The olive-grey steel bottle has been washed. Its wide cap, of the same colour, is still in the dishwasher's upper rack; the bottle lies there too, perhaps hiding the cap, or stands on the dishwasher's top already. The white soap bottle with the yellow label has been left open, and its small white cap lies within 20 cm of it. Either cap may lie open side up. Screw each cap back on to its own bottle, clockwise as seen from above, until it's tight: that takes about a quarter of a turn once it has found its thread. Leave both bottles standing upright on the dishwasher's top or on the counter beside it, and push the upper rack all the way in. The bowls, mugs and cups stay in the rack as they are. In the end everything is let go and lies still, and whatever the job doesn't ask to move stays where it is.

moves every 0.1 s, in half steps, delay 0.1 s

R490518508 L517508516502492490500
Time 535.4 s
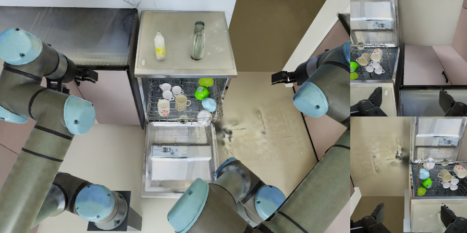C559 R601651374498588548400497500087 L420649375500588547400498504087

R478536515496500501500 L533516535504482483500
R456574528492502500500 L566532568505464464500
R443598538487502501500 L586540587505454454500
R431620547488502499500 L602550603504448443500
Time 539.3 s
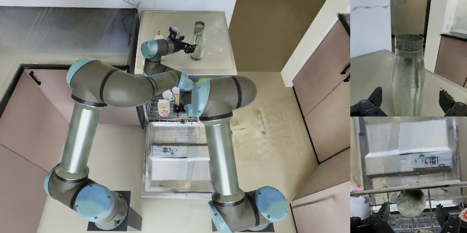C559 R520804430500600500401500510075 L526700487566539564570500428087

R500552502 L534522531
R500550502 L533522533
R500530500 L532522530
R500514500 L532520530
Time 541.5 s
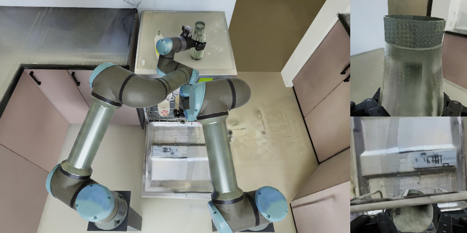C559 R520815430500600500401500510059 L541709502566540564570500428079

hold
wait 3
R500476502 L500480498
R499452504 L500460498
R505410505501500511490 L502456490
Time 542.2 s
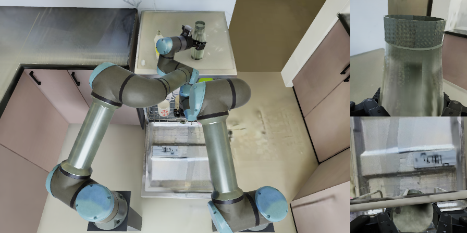C559 R520813430500600500401500510059 L541707502566540564570500428079

R511388507501500523490 L506468483
R523374506501500537490 L510484478
R528376505500498541490 L510490476
R566388500498516526490 L510496476
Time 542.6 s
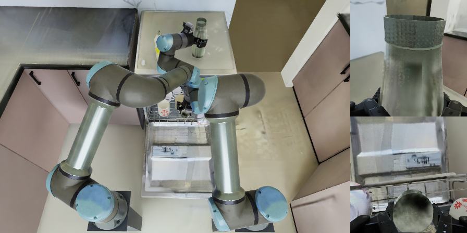C559 R523794431485599500402485510059 L542702499566540564570500428079

R595396499494532507490 L511496474
R625408496489546493490 L510496476
R631410495489544493490 L510498476
R626404500491546494490 L508498475
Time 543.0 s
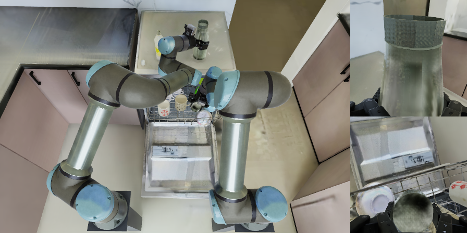C559 R540776431479598500407480529059 L543702494566540564570500428079

R618392506492546492490 L508498475
R595376517492548492490 L508498475
R583366524492548492490 L510498476
R560356533494552492490 L511498474
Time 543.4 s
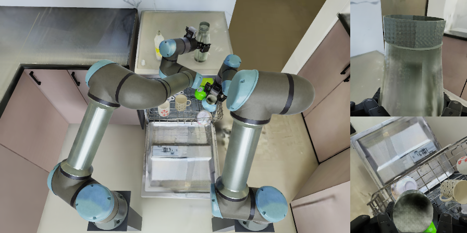C559 R559757432483599500418486556059 L545702490566540564570500428079

R549352537492554490490 L511498474
R530348545494554492490 L510498476
R522346546494550492490 L510498476
R515346549496548493490 L510498476
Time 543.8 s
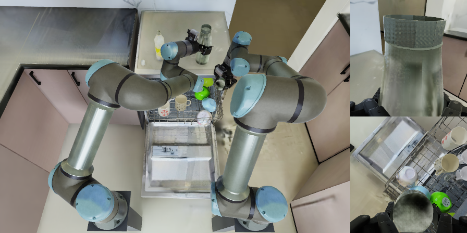C559 R567731439488599500441493580059 L547702485566540564570500428079

R513346548496546491490 L508500475
R508348549498548491490 L510502476
R506348549498548493490 L511504474
R502356560498552493490 L510518478
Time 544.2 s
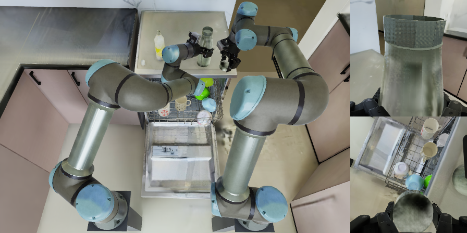C559 R570703449493600500467497594059 L549703481566540564570500428079

R499362570496552493490 L506530483
R488392592498548491490 L502534492
R480418606498542493490 L501532496
R476460589499530496490 L500518500
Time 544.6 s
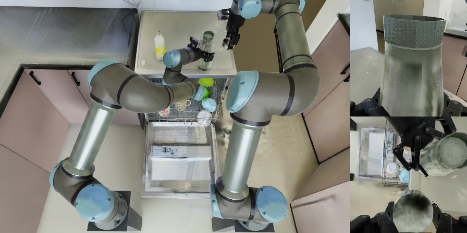C559 R569680462498600500498500600059 L550707478566540564570500428079

R482478564499520496490 L500510502
R492496525499508498490 L500504500
R495498511
hold
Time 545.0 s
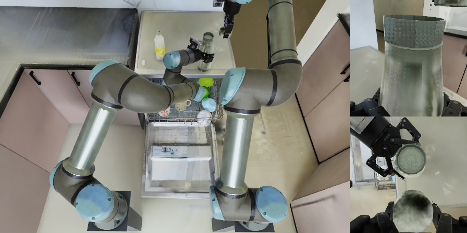C559 R566676473500600500509500600059 L550708478566540564570500428079

hold
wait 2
R479498501
R458498504
R431500506
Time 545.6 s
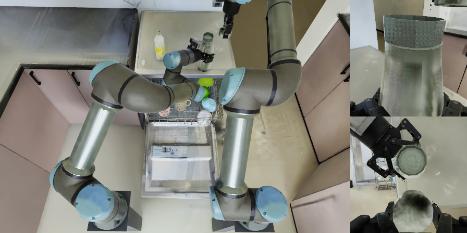C559 R564676473500600500510500600059 L550709478566540564570500428079

R422504506
R423504504
R431504506
R452512503
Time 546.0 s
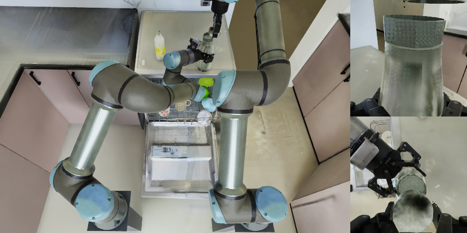C559 R551676474500600500510500600059 L550709478566540564570500428079

R467520502
R487518501
R494504501
hold
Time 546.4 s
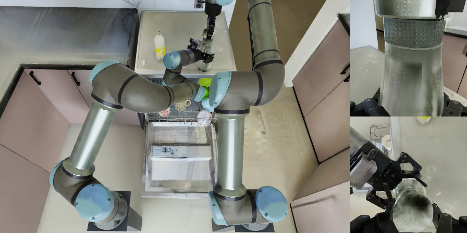C559 R546679475500600500510500600059 L550709478566540564570500428079

hold
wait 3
R500502500
R500508500
R500514500
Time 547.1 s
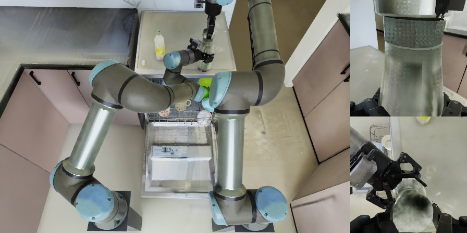C559 R546679475500600500510500600059 L550709478566540564570500428079

R500514500
R500512500
R500510500
R500510500
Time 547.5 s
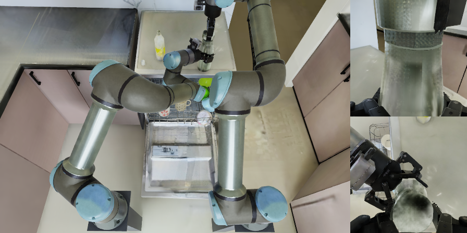C559 R546681475500600500510500600059 L550709478566540564570500428079

R500512500
R500510502
R500510502
R500510500
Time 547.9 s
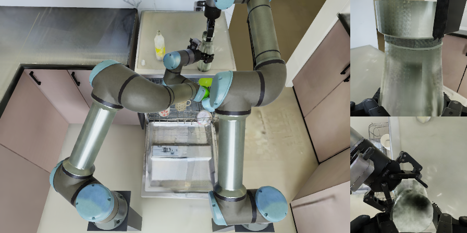C559 R546682475500600500510500600059 L550709478566540564570500428079

R500514500
R500514500 L500494500
R500514500 L500494500
R500512500 L500494500
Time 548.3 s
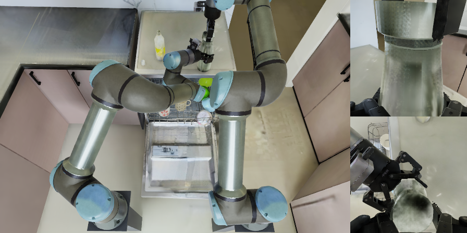C559 R546683475500600501510499600059 L549709478566540564570500428079

R500512500 L500494500
R500512500498516500490 L500494500
R500512500498534500490 L500494500
R500512498498548500490 L500494500
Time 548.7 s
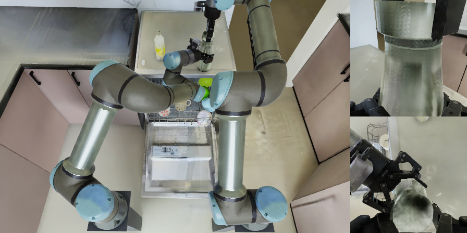C559 R546683475500600501515499599059 L549709478566540564570500428079

R500512498498548500490 L500494500
R500510500498548500490 L500494500
R500510500498548501490 L500494500
R500510500498548501490 L500494500
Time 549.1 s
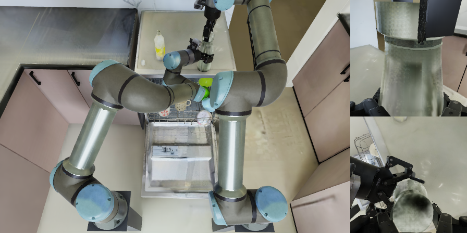C559 R546683475500600501543499590059 L549709478566540564570500428079

R500510500500548502490 L500494500
R500510500500548500490 L500494500
R500510500500548500490 L500494500
R500508500498546500490 L500494500
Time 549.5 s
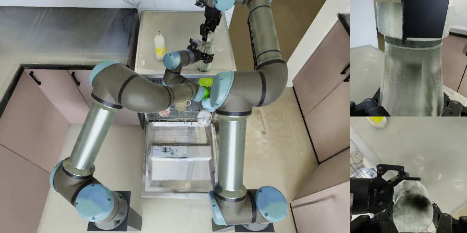C559 R546683475500600501568499573059 L549709478566540564570500428079

R500508500498548500490 L500494500
R500508500498548500490 L500494500
R500510500498548500490 L500494500
R500508500498546500490 L500496500
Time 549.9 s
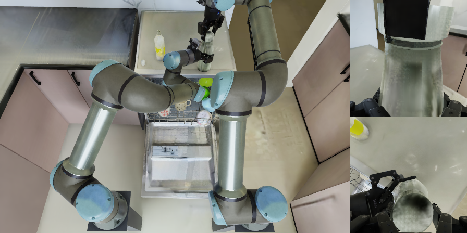C559 R546683475500600501587500550059 L549709478566540564570500428079

R498508500500546500490 L500496500
R498506500500548500490
R498506500500548500490
R500504500500548502490
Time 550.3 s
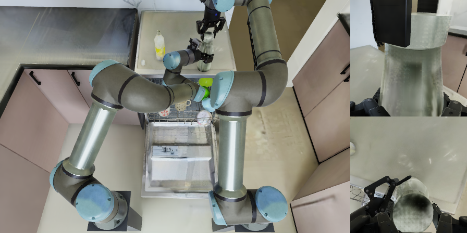C559 R546684474500600500597500523059 L549709478566540564570500428079

R500506500500548502490
R500506500500548502490
R500506500498548500490
R498506500498546500490
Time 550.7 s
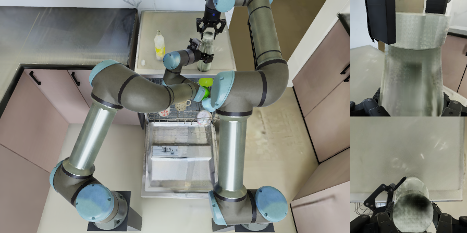C559 R546684474499600501600501493059 L549709478566540564570500428079

R498506500498548500490
R500508500500546500490
R500508500500548500490
R500508500500546500490
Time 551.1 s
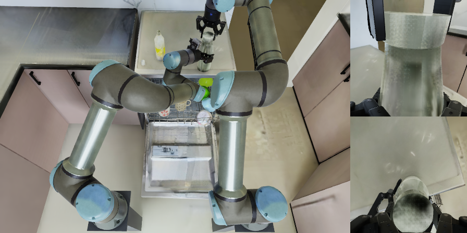C559 R546684475500600501593501464059 L549709478566540564570500428079

R498506500498548500490
R498506500498548500490
R498506500498548500490
R500508500498548500490
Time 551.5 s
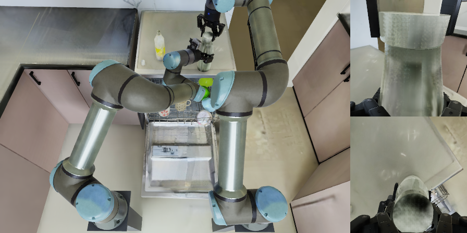C559 R545684475500600501578501438059 L549709478566540564570500428079

R500510500498546500490
R500510500498548500490
R498510500500546500490
R498510500500548500490
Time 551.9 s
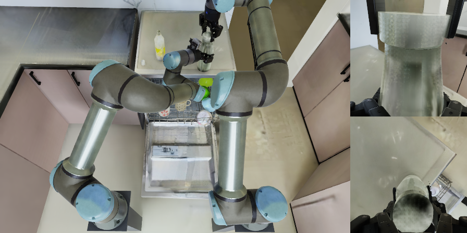C559 R546684475500600501557501418059 L549709478566540564570500428079

R498510500500546502490
R498510500498548501490
R498510500498548501490
R500508500498548500490
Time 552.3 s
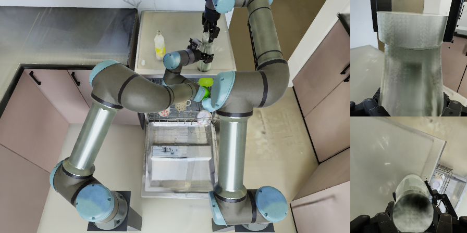C559 R545684475500600501530501405059 L549709478566540564570500428079

R500510500498548500490
R500500500500500500490
R500500500500500500490
R500500500500492500490
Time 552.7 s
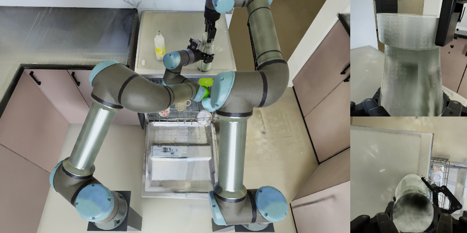C559 R545684475500600501513501401060 L550709478566540564570500428079

R500502500500512500490
hold
R500502498500482500490
R500502498500466500490
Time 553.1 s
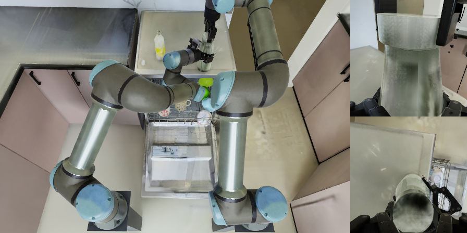C559 R545684475500600501513501401059 L550709478566540564570500428079

R500502498498452500490
R500504500498452500490
R500506500498470500490
R500508500500488500490
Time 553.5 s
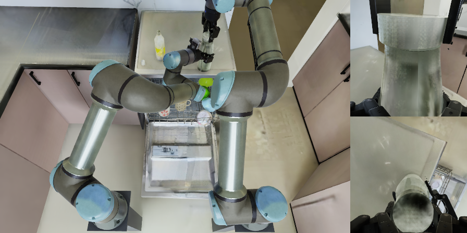C559 R545684475500600501538501408059 L550708478566540564570500428079

R500508500
R500508498
R500506498500516500490
R500506500498534500490
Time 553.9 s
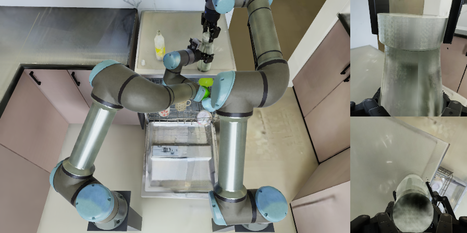C559 R545685475499600502540502408059 L549709478566540564570500428079

R500506500498548500490
R502506500498548500490
R500508500500548500490
R500506500500548500490
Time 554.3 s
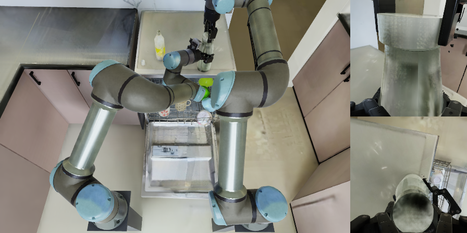C559 R545685475500600502514502401059 L549709478566540564570500428079

R500506500498548500490
R500500500500500500490
R500500500500500500490
R500500500500492500490
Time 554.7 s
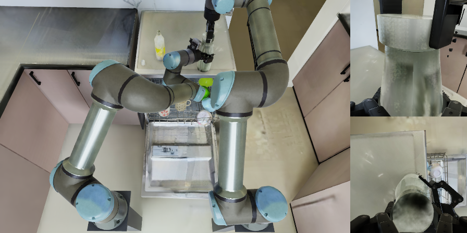C559 R545685475500600502497502400060 L549709478566540564570500428079

R500500500500514500490
hold
hold
hold
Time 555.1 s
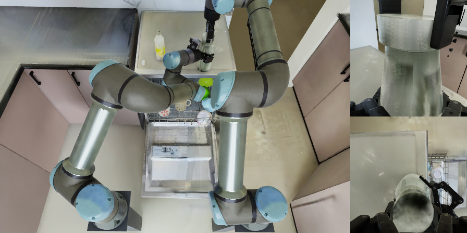C559 R545684475500600502495502400060 L549709478566540564570500428079

hold
R500502500500516500490
R500502500500532500490
R500502500500540500490
R500500500500536500490
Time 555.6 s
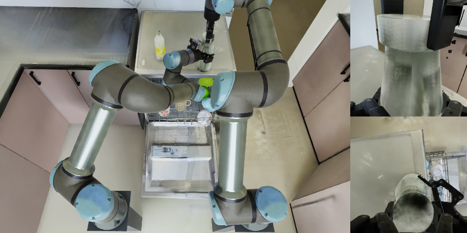C559 R545685475500600502484502401060 L549709478566540564570500428079

R500500500500522500524
R500500500500510500524
R500500500500500500524 L500500502500500500514
R500500500500500500519 L500500500500500500508
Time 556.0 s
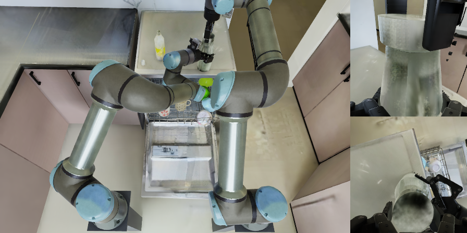C559 R546685475500600502471502404071 L550709478566540564570500428079

R500500500500500500506 L500500500500500500508
L500500500500500500505
L485490486
L470482472
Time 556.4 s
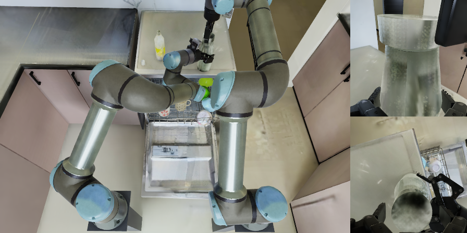C559 R546685475500600502471502404084 L549709478566540564570500428087

L443464447
L432456434
L414460438484494496500
L409474453471488493500
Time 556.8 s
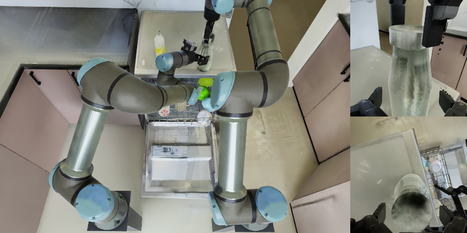C559 R546685475500600502471502404084 L540704469566540564570499428087

R501478494 L394496478444474484487
R500454490 L389510491430464483487
R482446487509476506500 L382520502418452480479
R464456489520452511500 L382520502422448483491
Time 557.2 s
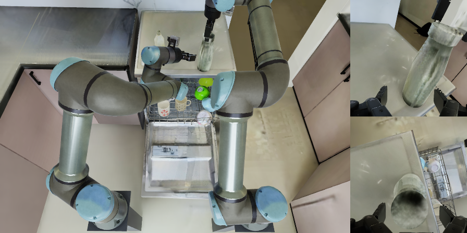C559 R545680474500600502472502404084 L521703465559556558579471447074

R442480492534426514500 L384518504425442486483
R434490494542420514500 L383516506427440488491
R427504496547414511500 L386516505430434491486
R427506496550416508500 L384518504434432494494
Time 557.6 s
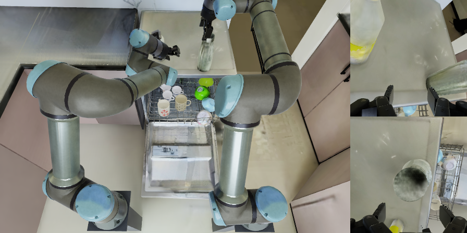C559 R536677473487597520514522403084 L500708465546577545586450497056

R429516497553418501500 L392516504438428499494
R429522495558420498500 L397516508442426502500
R437528495562422491500 L410516507445422507500
R445528497564426489500 L414518508446420509500
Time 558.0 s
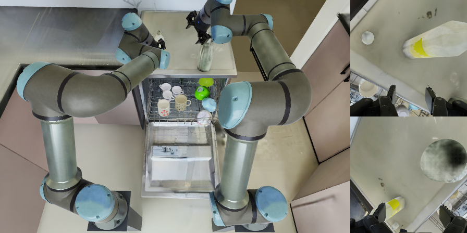C559 R523680472471586541557550435084 L480711466530591529574459553049

R451532496568430484500 L417514511453422513500
R451536496570434482500 L414516514459424515500
R453542497574438475500 L419516538467430519500
R453550499575442473500 L423516561470432520500
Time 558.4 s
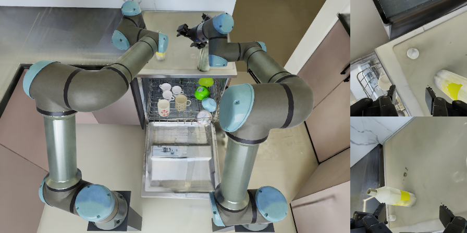C559 R514685472456568559580559490084 L465713468512599511540485590049

R453554499577448470500 L453510565480448516500
R451554496580452468500 L480506549485462513500
R454552495580460466500 L501502523492484506500
R456552495578466466500 L501502511497492503500
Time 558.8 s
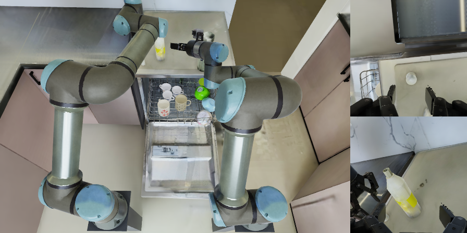C559 R505694471446545571584534542084 L458715478501600501511499599049

R466542498560476474500
R474534498544484480500
R486516499521494491500 L500496500
R494508499509498496500
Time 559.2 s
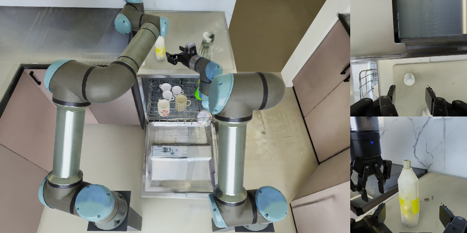C559 R500701471441527576580502561084 L458715479500600500509500600049

hold
hold
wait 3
R486506515 L498516500
R472510530 L496534499
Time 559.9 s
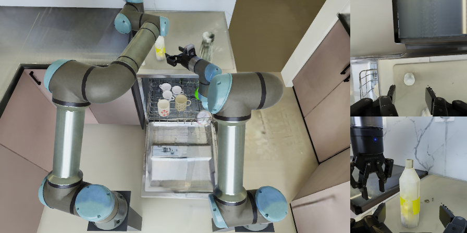C559 R499701471441526577579500561084 L458715479500600500509500600049

R458514545 L494556499500502500493
R458516545 L494566501498502500493
R462516544 L494564501498500500491
R468518539 L496556499
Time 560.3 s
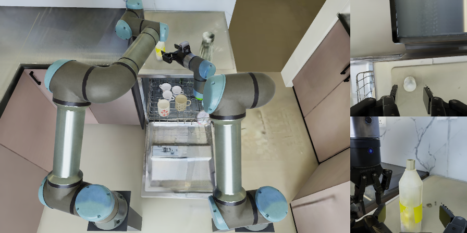C559 R493703478441526577579500561084 L457723479500600500510500599042

R470516538500500500494 L499546498500500500495
R469516536500500500494 L500546500
R468516537500500500492 L500530500
R471516536 L500518500
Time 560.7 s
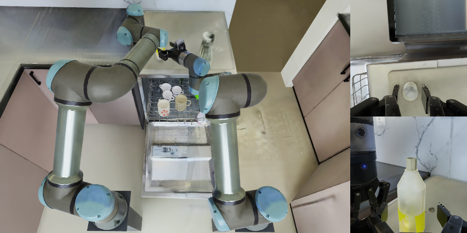C559 R487705485441526577579500561078 L457731479500600500510500599037

R470516538500500500495 L499506498
R471516536 L498504500
R471516536 L500504500
R473516533
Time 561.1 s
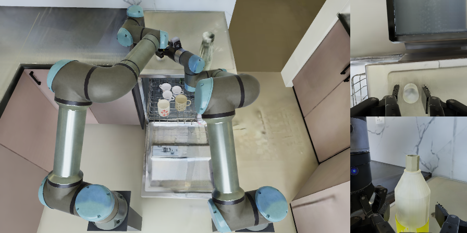C559 R482708492441526577579500561073 L457732479500600500510500599037

R483510520
R492506506
hold
hold
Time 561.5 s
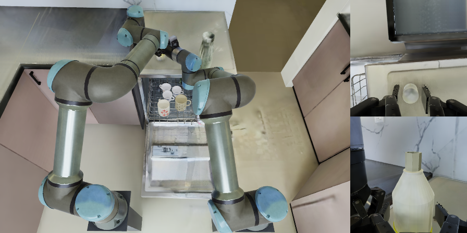C559 R480709495441526577579500561073 L457732479500600500510500599037

hold
hold
R498500500500500500460 L500500500500500500463
R498500500500500500460 L500500500500500500463
